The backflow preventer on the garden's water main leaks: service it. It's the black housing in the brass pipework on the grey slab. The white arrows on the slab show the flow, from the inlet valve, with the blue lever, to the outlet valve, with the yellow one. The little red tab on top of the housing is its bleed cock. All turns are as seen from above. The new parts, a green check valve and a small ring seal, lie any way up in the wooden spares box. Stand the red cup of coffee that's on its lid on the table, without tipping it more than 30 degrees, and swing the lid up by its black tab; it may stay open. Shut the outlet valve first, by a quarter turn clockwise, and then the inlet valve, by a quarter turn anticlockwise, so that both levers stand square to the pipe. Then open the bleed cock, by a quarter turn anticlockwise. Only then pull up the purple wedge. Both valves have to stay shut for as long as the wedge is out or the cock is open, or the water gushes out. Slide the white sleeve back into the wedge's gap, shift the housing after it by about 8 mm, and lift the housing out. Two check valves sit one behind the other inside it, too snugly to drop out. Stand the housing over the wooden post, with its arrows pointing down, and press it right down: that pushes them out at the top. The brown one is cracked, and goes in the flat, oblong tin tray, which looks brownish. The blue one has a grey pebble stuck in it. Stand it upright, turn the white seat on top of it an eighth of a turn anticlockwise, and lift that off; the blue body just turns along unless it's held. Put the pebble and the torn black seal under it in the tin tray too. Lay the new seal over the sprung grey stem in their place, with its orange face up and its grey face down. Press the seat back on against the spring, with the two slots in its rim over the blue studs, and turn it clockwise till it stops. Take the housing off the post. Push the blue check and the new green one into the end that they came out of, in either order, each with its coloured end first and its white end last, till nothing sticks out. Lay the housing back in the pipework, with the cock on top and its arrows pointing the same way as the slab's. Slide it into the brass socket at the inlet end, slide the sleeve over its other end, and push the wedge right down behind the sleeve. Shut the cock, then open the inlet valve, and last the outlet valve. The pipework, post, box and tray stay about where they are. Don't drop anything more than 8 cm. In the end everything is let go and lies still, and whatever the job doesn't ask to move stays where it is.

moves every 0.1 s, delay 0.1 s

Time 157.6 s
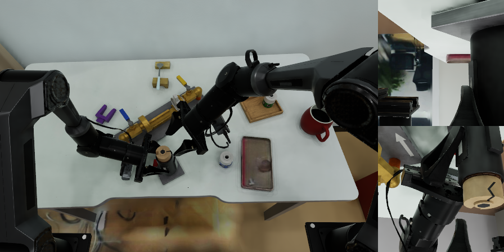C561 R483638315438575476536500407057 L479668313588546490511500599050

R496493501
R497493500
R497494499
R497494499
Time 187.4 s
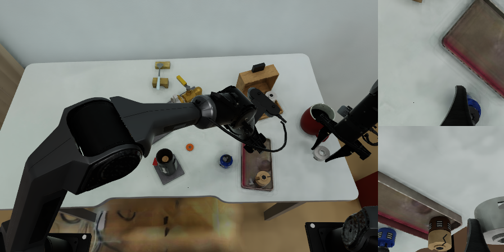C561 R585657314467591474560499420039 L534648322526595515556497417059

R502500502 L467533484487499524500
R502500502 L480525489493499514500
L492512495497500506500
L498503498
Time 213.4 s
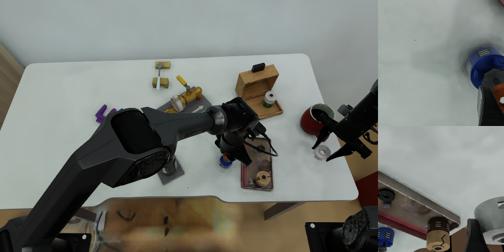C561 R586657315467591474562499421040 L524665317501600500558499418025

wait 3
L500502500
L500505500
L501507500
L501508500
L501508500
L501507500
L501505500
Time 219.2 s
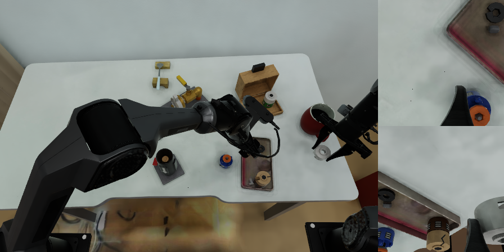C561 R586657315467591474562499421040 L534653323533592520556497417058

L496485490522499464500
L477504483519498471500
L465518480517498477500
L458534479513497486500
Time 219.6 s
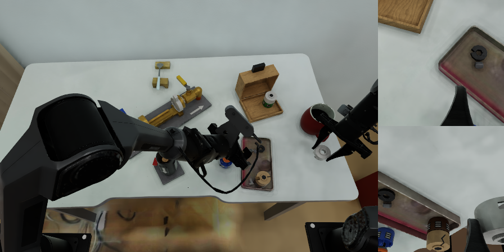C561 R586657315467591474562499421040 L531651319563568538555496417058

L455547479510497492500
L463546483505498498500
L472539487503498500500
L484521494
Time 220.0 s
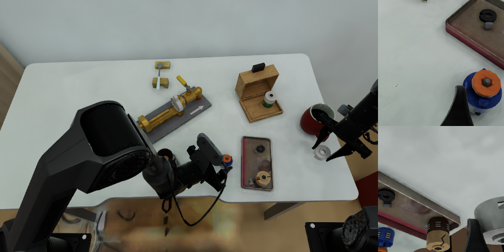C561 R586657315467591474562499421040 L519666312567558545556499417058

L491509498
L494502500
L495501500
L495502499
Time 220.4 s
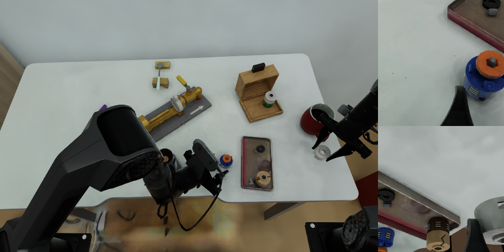C561 R586657315467591474562499421040 L517669312568557547557499418058

L494502499
L495502499
L495502499
L494502499
L494502499
L494502499
L494502499
L495502499
L494502499
L494502499
L494502499
L494502499
L494502499
L496502499
L497501500
hold
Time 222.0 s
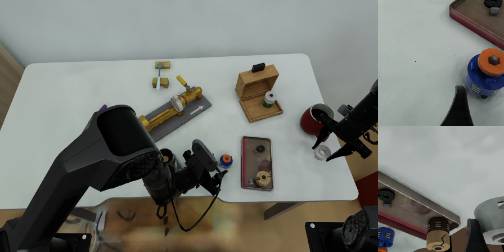C561 R586657315467591474562499421040 L517669312567557547557500418058

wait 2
R488501500500498500490 L501503501
R477502500499497501490 L504506503
R453503501498494502490 L509512507
R434504502497492503490 L515515511
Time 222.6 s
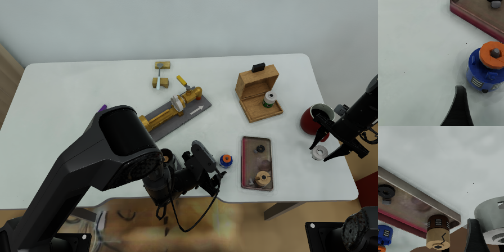C561 R582657314468590472565499424040 L516671311567558547557500418058

R422505503497490504490 L518517514
R419505503496490504490 L518518514
R419505502496491504490 L515516511
R419505504497491504490 L512512509
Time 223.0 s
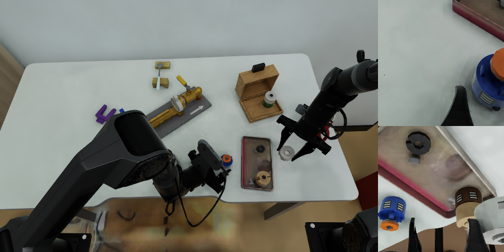C561 R559658315469588464574499433040 L521676315567557548558500419058

R418503504497491504490 L508507505
R418503503496491504490 L505503504
R428504501496492503490 L504501502
R439507500496493503490 L503500502
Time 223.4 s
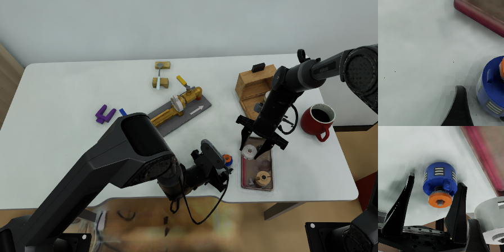C561 R533660317471586458582501443040 L522679316566558548558500419058

R462512498496497502490 L503500502
R480516498497499501490 L504500502
R492515498 L503500502
R495513500 L503500502
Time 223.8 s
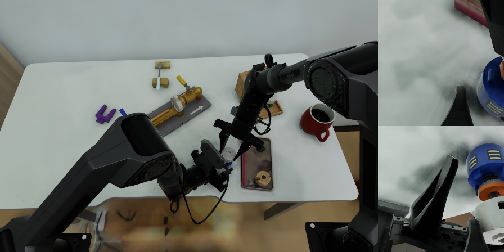C561 R522665316472584454585500448040 L522679316566558548558500419058

R495508502 L503500502
R496503502 L503500502
R496501502 L504500502
R496500502 L503500501
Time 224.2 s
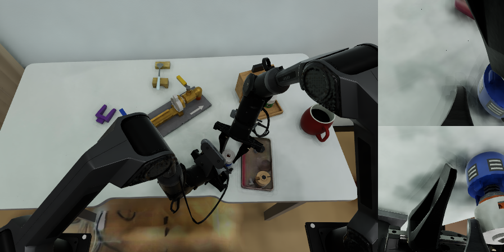C561 R522667316472584453585498447040 L523679317566558548558500419058

R496500502 L502500500
R496500502
R496500502
R497500501
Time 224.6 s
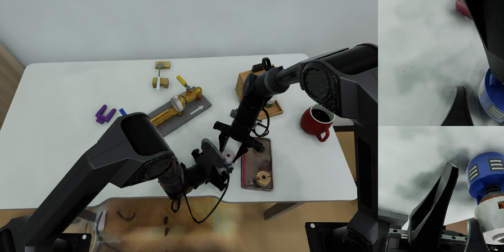C561 R522667316472584453585499447040 L523679317566558548558500419058

R497500500
hold
hold
L501500500500501500460
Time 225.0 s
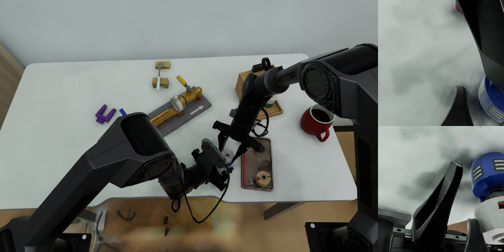C561 R521667316471584454584499446040 L523679317566558548558500419058

L501500500500501500460
L500500500500500500460
L500500500500500500461
L500500500500500500461
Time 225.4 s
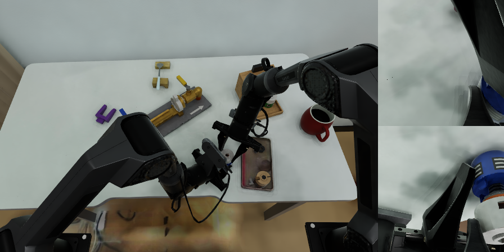C561 R521667316471584454585500447040 L523679317567558547558500418040

L500500500500500500461
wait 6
R501502500
R501504500
R501506501
R502507501
R501505501
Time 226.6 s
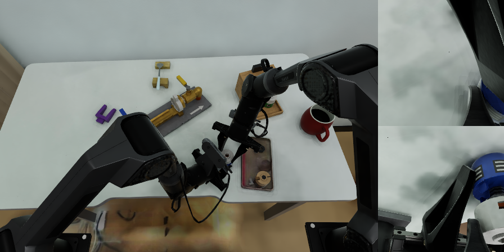C561 R521668316471584454585500447040 L523679317567558547558500418040

R501503501
hold
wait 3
R501502502
R502504502
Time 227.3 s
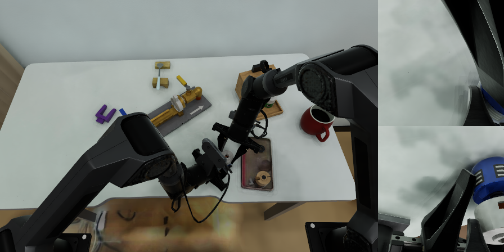C561 R521669316471584454585500447040 L523679317567558547558500418039

R502507502501500499490
R502511503
R502512503502501499490
R502511503
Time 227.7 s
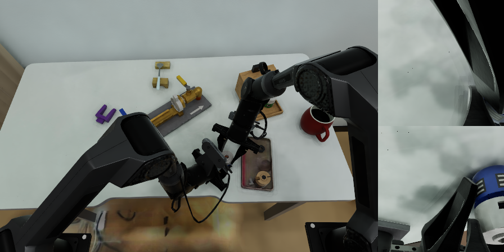C561 R521671316472584454585499447040 L523679317567558547558500418039

R502508502
R502507502
R502507501
R502507501
R502507501
R502507501
R502507501
R502507501
R502507501
R502507501
R502507501
R502507501
R502507501501505499490
R502507501501509499490
R502507502501514499490
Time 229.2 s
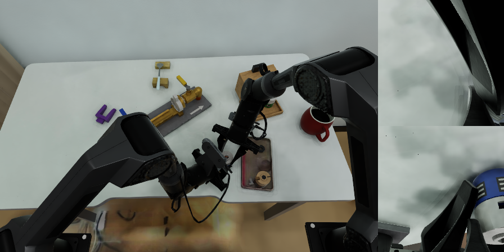C561 R521672316471584454584500446040 L523679317567558547558500418039

R502507502501517499490
R502507502501519498490
R502507502501520498490
R502507502501522498490
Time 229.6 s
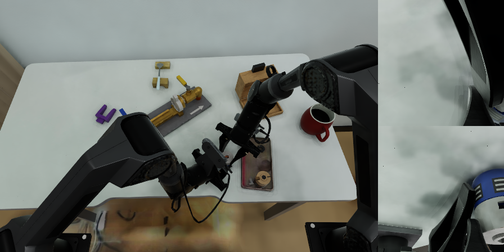C561 R521672317463583459574500433040 L523679317567558547558500418039

R502507502501523498490
R502507502501524498490
R502507502501524498490
R503507502501524498490
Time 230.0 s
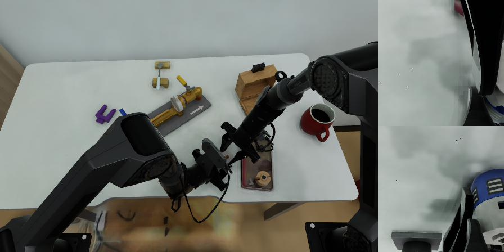C561 R521672317455583469556499417040 L523679317567558547558500418039

R503508502501524498490
R503508502501524498490
R503507502501524498490
R503507501500524497490
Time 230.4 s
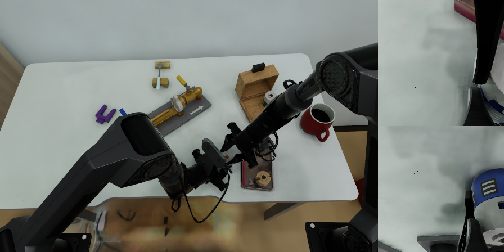C561 R521672318448583481534500406040 L523679317567558547558500418039

R503507501500523497490
R502508501500518497490
R502507501500513497490
R502507501499510497490
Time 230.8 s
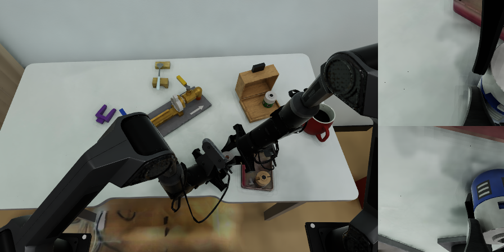C561 R521672318445583493516502401040 L523679317567558547557502418039

R501508501497508497490
R501508502497508497490
R501508502497507497490 L500500499498498499490
R501508502497507497490 L500500499498498499490
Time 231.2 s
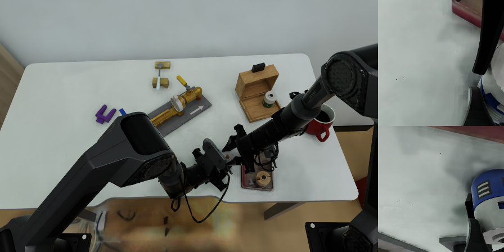C561 R521672318445583495514503401040 L523679317567558547556503417039

R501508502497507497490 L500500499498498499490
R501507502497507497490 L500500499498498499490
R501508502497507497490 L500500499498498499490
R501508502497507497490
R501508502497507497490
R501506501497507497490 L500500499498499499521
R501504501497507497490 L500500500499499499521
R501502502497507497490 L498497498499499500518
R503501500498503497490 L496493498
R503501500499501497490 L487481493503502502500
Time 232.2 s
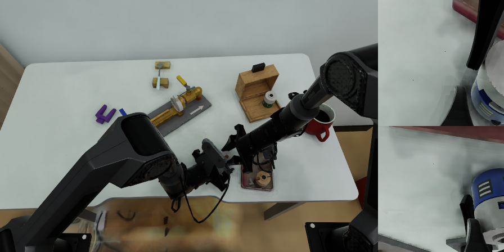C561 R521672319445583496508500400040 L523679316567558547558499419059

R503501500 L480468488504503502500
R504499500 L483451490506503499500
R504496500 L490439495508503495500
R504488500 L500427504510501491500
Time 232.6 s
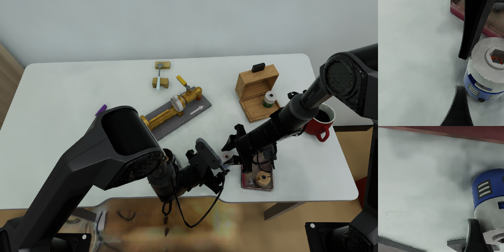C561 R521672319446584496507500400040 L518669313567558546558499418059

R503480499 L505420510512500488500
R504473498 L491432524509493492500
R505470497 L474446536504486497500
R519466500499501500490 L451470545496477504500
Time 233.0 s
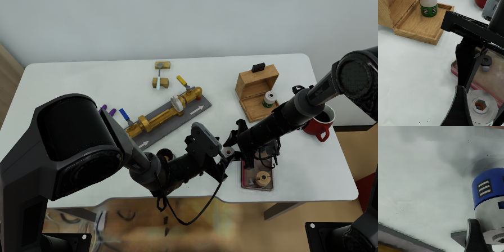C561 R522666320448585497507501400040 L519646317571546553561497421059

R533461503 L436487550490472508500
R547457507498502502490 L425501544483469509500
R554455509498501502490 L420508536478468508500
R546462506497501502490 L421514523473468505500
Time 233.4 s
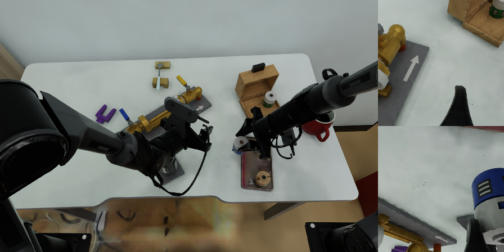C561 R532654324447585499505502400040 L501640332549557566584491446059

R536469505 L423517512470468502500
R520481500 L434518500468470497500
R509490498 L444517492467472493500
R503495497 L454515483466473490500
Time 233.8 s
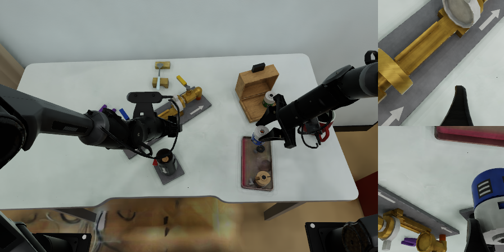C561 R543646326446584498504501400040 L477646335525579555597478488059

R501496498 L460515477465473488500
R501496498 L468513471464474487500
R501496498 L473511468464475486500
R501496498 L483505467466476483500
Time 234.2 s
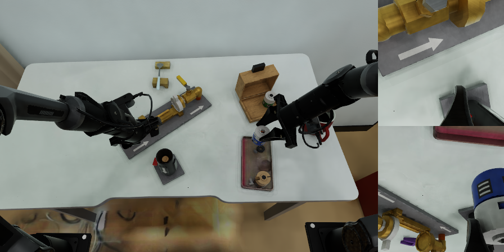C561 R543645326446584498504500400040 L465651327523593527590469531059

R501496498 L492502468467477479500
R501496498 L502496472468477475500
R501497499 L508492476470478472500
L512486485473479469500
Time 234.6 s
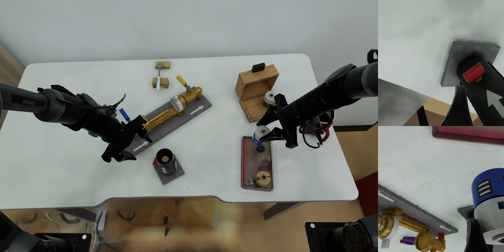C561 R543645326445584498504500400040 L462652318541591502565470569059

L514482492476479467500
L513480502479478465500
L511479509481477465500
L508499506480481471500
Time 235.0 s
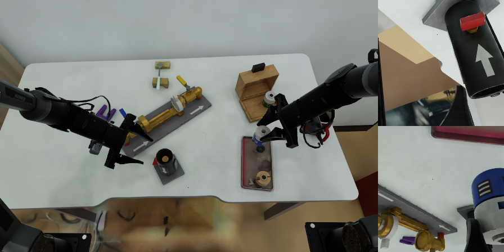C561 R543644326445584497504500400040 L466647315571571493531477592059

L505518500479485477500
L502530494483492486500
L501532491487497492500
L500520494495500496500
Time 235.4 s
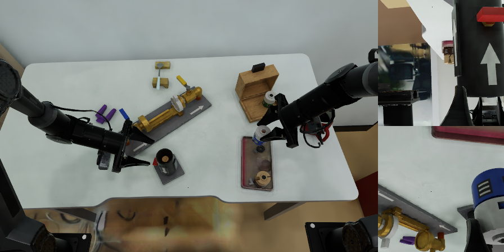C561 R543644326445584497504500400040 L467654315585552492510498599059

L499508497500501497500
L499500500503502497500
L499498501504502498500
L499498501504501498500
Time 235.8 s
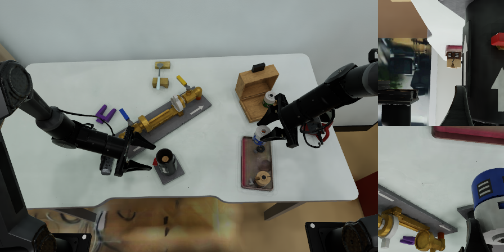C561 R543644326445584497504500400040 L468658314586550490510503599059

L499498499503501498500
L499498499503502498500
L499498499503502498500
L499498499503502498500
L499498499504502498500
L499498499504502498500
L499498499503502498500
L499498499503502498500
L499498499503502498500
L499498499503502498500
L499498498503502498500
L499498498503502498500
L499498498503502498500
L499498498503502498500
L499498498503502498500
L499498498503502498500
L499499498
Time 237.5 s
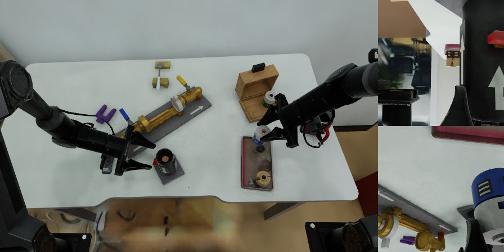C561 R543644326445584497504500400040 L468657314586549490510501599059

hold
hold
hold
hold
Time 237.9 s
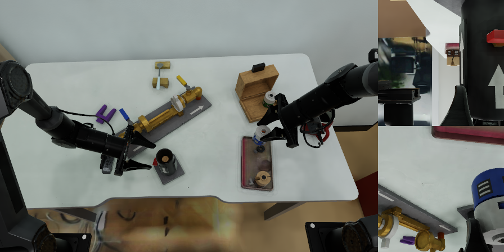C561 R543644326445584497504500400040 L468657314587549491511500599059

L502502498500501500513
L505504498500501500513
L511509498500503500507
L516513498500504500500
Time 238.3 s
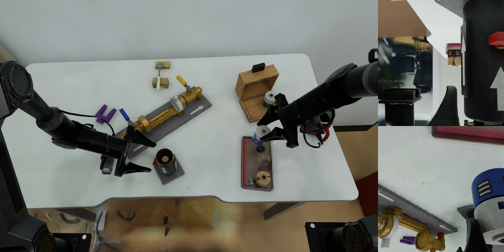C561 R543644326445584497504500400040 L468658314587548490512500599071

L519516499501505500500
L520516501501504500500
L520517501501504501500
L520518503502504501500
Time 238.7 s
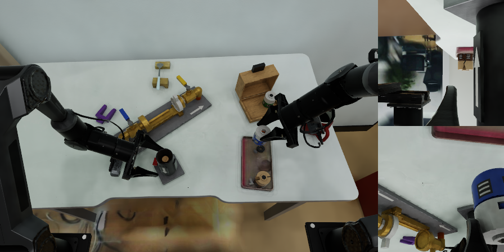C561 R543644326445584497504500400040 L474662312587547484518501598071

L516515502501503501500
L512512502501503501500
L507507503
L504504503
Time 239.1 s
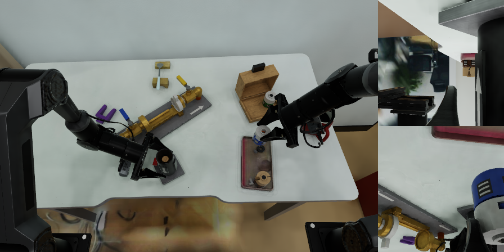C561 R543644326445584497504500400040 L478666311586547480522500598071

L502503503
L501503503
L501503503
L501502503
L501502503
L501502503
L501502503
L501502503
L501502502
L501501501
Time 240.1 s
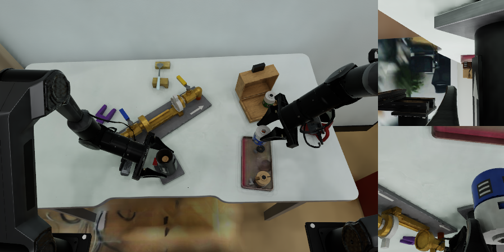C561 R543644326445584497504500400040 L479667312586547480523499597071

hold
hold
hold
L500500501500499501460
L500500500500499501460
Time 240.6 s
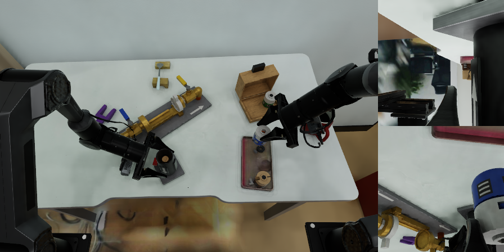C561 R543644326445584497504500400040 L479667312586548480523499597064

L500500500500500500460
L500500500500500500460
L500498500500500500460
L500496499500500500460
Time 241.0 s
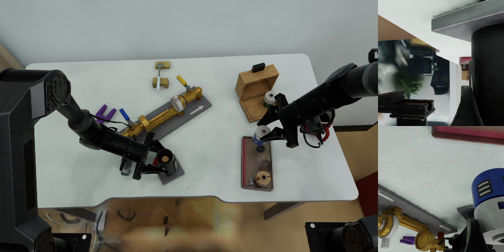C561 R543644326445584497504500400040 L479668312586548481522499597050

L500484499
L500472499
L500460498
L501453496
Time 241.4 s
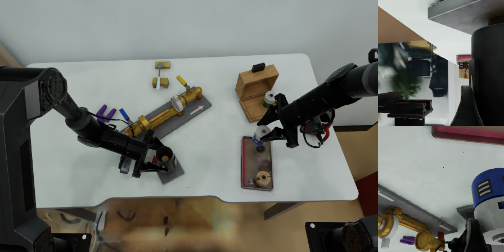C561 R543644326445584497504500400040 L479664313585550482521499598050

L501451496
L501449495498502497490
L501449494498502497490
L501449493498501497490
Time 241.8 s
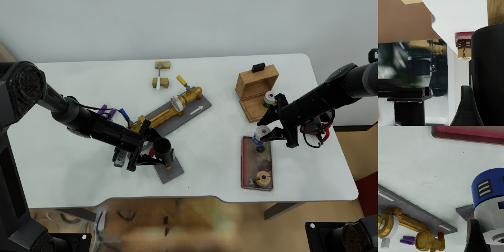C561 R543644326445584497504500400040 L479650314585550482522498598050

L503458494498501497490
L505467495498501498490
L518481500497502498490
L532490505497503498490
